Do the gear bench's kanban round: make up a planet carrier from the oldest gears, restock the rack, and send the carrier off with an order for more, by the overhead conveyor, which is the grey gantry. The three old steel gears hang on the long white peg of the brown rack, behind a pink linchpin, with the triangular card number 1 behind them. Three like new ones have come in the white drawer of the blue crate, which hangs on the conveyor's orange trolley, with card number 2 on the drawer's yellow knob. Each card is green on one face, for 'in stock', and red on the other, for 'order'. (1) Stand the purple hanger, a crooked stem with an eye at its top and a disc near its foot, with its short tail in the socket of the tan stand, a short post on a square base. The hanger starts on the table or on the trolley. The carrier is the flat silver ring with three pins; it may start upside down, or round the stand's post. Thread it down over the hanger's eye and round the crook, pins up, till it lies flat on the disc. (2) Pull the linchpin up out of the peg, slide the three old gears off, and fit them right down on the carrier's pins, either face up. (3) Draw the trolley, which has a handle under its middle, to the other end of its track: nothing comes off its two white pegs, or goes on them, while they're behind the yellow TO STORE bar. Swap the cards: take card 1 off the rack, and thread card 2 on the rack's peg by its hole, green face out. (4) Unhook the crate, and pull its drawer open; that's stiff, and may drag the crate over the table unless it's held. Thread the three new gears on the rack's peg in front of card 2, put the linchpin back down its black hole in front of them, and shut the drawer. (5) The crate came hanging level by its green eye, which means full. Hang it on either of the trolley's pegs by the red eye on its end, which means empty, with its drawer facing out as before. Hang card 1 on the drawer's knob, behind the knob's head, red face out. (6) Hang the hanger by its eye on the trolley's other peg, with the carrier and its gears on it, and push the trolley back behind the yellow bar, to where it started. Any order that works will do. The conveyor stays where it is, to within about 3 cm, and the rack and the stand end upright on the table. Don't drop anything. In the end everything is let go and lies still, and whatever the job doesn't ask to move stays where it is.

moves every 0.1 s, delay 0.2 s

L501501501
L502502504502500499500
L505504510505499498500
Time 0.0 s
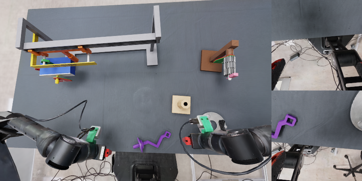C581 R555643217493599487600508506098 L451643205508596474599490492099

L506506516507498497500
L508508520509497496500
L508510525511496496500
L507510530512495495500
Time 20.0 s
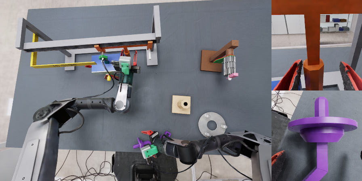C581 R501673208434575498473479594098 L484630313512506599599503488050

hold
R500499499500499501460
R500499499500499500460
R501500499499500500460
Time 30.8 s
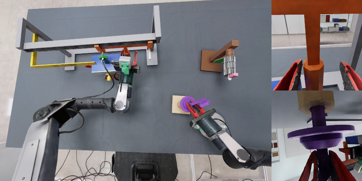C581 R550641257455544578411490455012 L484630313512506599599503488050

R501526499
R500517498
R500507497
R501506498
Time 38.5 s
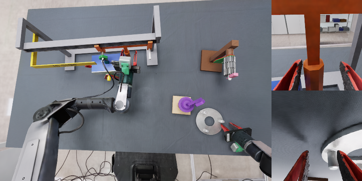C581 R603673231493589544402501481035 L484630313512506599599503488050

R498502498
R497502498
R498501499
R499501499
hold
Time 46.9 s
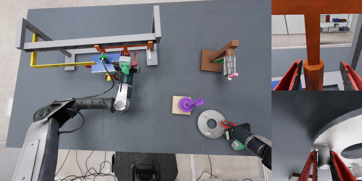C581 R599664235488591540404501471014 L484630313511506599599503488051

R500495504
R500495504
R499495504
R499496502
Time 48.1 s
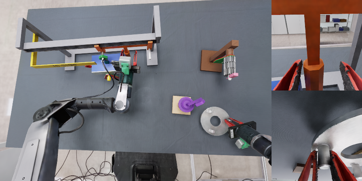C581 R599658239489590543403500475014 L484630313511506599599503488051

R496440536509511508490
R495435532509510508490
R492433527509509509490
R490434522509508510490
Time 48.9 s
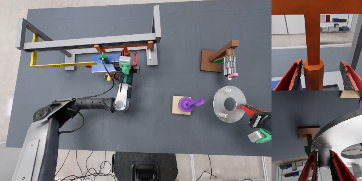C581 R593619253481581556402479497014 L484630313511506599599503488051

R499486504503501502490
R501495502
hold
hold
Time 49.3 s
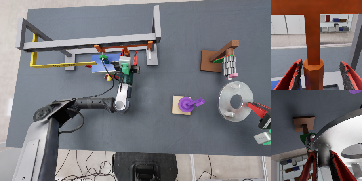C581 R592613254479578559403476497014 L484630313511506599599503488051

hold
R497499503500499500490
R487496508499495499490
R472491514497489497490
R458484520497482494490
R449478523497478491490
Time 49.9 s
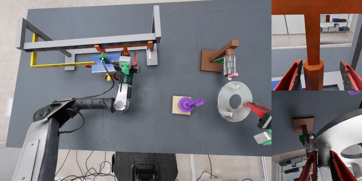C581 R588612255477580555403477493014 L484630313511506599599503488051

R445473520497476488490
R446471515498476486490
R452471510500478486490
R462475506500482488490
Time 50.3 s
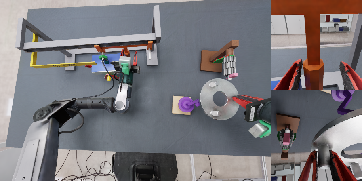C581 R572605260476587542406490468014 L484630313511506599599503488051

R475482504501489492490
R487490504501495496490
R496496503
R500499502
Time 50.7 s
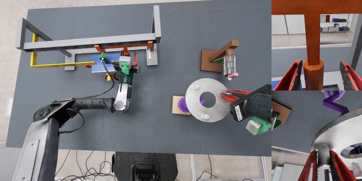C581 R562598261479590539412500452014 L484630313511506599599503488051

R500499502
R500500502
R500499502
hold
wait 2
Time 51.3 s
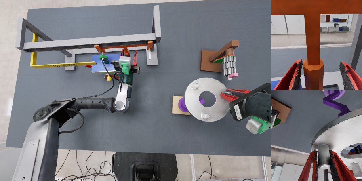C581 R562598262480590539412500453014 L484630313511506599599503488051

hold
R501506499
R502512497
R503515495
R503517494
R504517495500500501490
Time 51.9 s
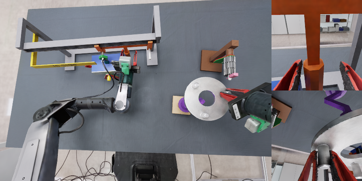C581 R562600262480590539412502452014 L484630313511506599599503488051

R504517494
R503518495
R501518497
R500519498
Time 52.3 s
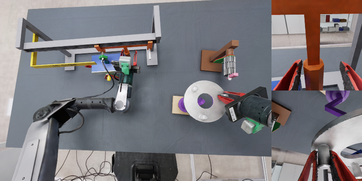C581 R563606261480590540412502452014 L484630313511506599599503488051

R500519498
R500520497
R500520497
R500514496
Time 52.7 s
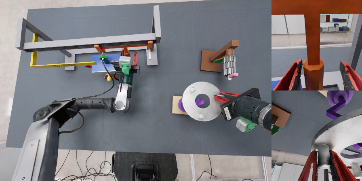C581 R563611261480589540412502452014 L484630313511506599599503488051

R501513497
R501515499
R502518499
R502515497
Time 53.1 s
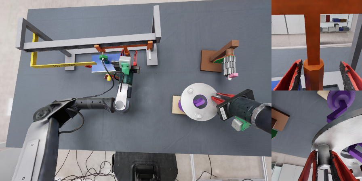C581 R564616261480589540412502452014 L484630313511506599599503488051

R504514499
R506514502
R508516503
R509516502
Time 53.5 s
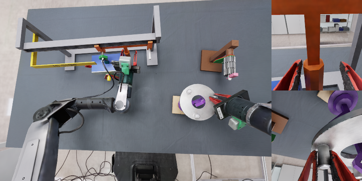C581 R564621262479590539413501451014 L484630313511506599599503488051

R508516501
R508517502
R508517501
R507516501
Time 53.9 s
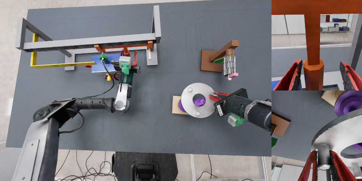C581 R567626264479590540413501452014 L484630313511506599599503488051

R504516499
R502517498
R500517497
R498516495
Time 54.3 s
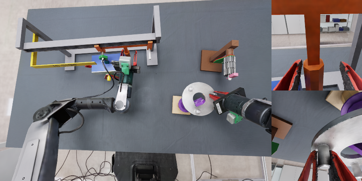C581 R569631265480589540412501452014 L484630313511506599599503488051

R495515494
R493514493
R492513494
R493512494
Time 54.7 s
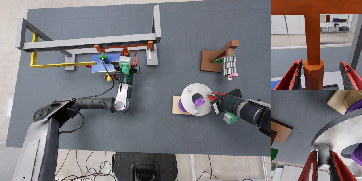C581 R569636265480590540412502453014 L484630313511506599599503488051

R494508494
R495507494
R494507495
R494508495
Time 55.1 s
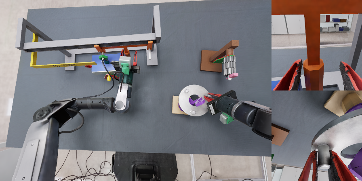C581 R568639264480590539412501453014 L484630313511506599599503488051

R495508495
R496508495
R497507495
R496506495
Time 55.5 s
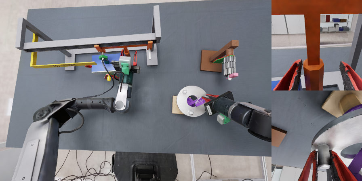C581 R566641263480590540412501453014 L484630313511506599599503488051

R495505495
R495505495
R495504495
R496503495
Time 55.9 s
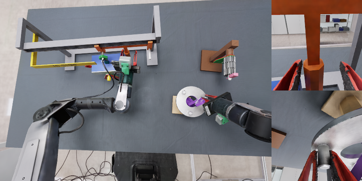C581 R566643263480590540412501453014 L484630313511506599599503488051

R496503496
R496503496
R496504496
R497504496
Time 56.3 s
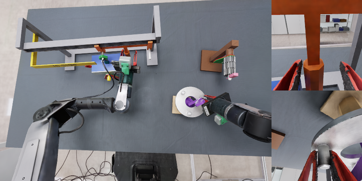C581 R565643262480590539412501453014 L484630313511506599599503488051

R497504496
R497504496
R497504496
R497504496
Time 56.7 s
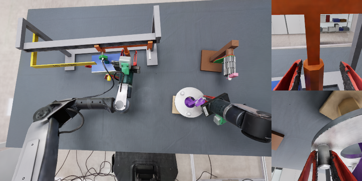C581 R565644262480590539412501452014 L484630313511506599599503488051

R497503497
R497503497
R497503497
R498503497
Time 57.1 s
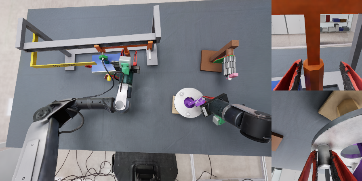C581 R564645262480590539412501452014 L484630313511506599599503488051

R498502497
R499501498
R498501498
R498501498
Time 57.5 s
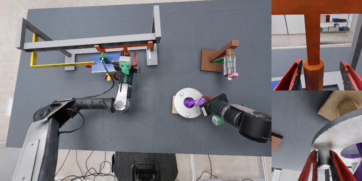C581 R564646262480590539412501452014 L484630313511506599599503488051

R498501498
R499500498
hold
hold
hold
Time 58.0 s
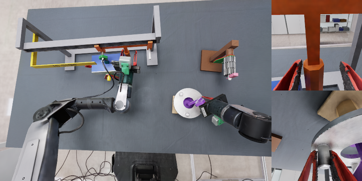C581 R564646261480590539412501452014 L484630313511506599599503488051

hold
R500500498501500501490
R500501495501500503490
R500502494501499503490
R503502496
R503501499
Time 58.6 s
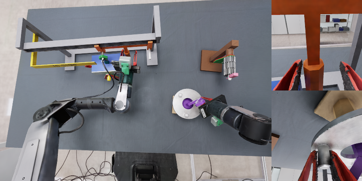C581 R563646260476589540413499451014 L484630313511506599599503488051

hold
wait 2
R501501499500501500490
R502501499499502499490
R501502499
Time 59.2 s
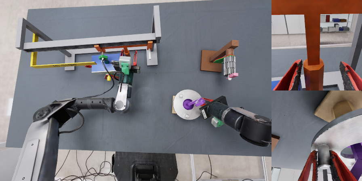C581 R563646260477588540412499452014 L484630313511506599599503488051

R500503499
R499503500
R499503500
R499503501
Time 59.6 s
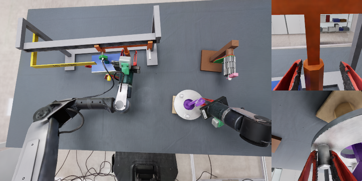C581 R564647259478589540412500453014 L484630313511506599599503488051

R499504501
R499504501
R498504501
R498503501
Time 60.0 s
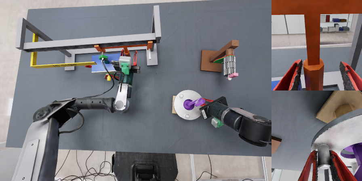C581 R564648259478589540412500453014 L484630313511506599599503488051

R498503501
R498503501
R499504501
R499504501
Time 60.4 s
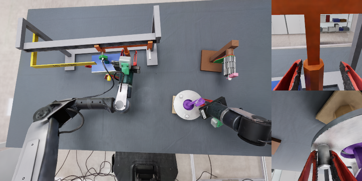C581 R564649259478589540412500453014 L484630313511506599599503488051

R499504501
R499504500
R499504500
R500504500
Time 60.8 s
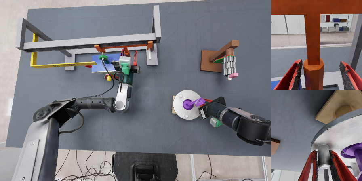C581 R564650260478589540412500453014 L484630313511506599599503488051

R500504500
R500505500
R500505500
R501506499
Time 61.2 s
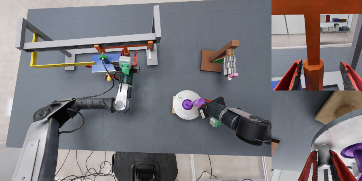C581 R564650260478589541412500452014 L484630313511506599599503488051

R501506499
R501505499
R501505500
R501505500
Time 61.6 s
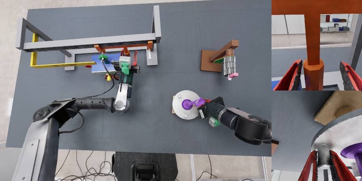C581 R563651260477589540412499453014 L484630313511506599599503488051

R501505500
R500504500
R500504500
R500504500
R500504500
R500500500500500500490
hold
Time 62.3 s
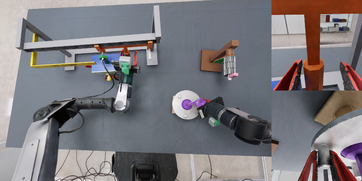C581 R563651260477588541412499452014 L484630313511506599599503488051

hold
hold
R500500500500500500523
R500500500500500500523
R501501500500500500517
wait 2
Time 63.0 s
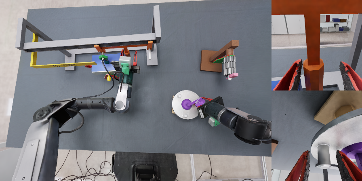C581 R563651260477588541412499452035 L484630313511506599599503488051

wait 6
R503495498499504501500
R511485494499512502500
R518476490499518504500
R516477491500514503500
